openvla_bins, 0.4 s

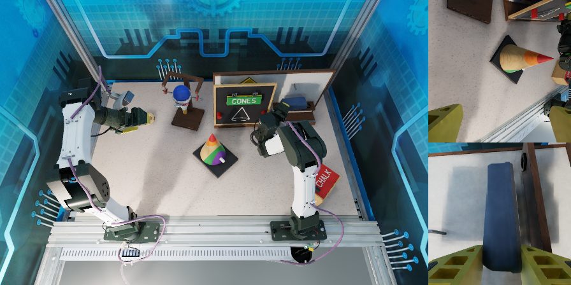R 304 -146 1032, 64 -66 39, -3 48 87, 29. L -256 -64 841, 66 14 74, 75 -22 -62, 75. Camera 961, -1 -50 -87

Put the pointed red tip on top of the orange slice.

128 127 129 128 128 127 51 128 128 128 128 128 128 206
